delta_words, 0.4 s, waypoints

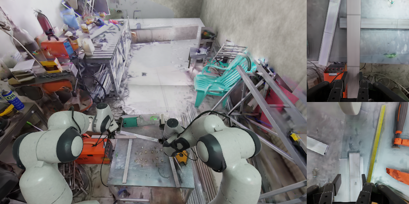R 89 1058 591, -2 98 17, 99 -1 15, 44. L -328 1016 636, 0 100 0, -2 0 -100, 26. Camera 1107, -1 71 70, 100 2 0

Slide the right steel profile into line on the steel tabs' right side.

R right 2 down 13 away 11 ccw 2 open 1 L right 0 tipaway 0 close 26
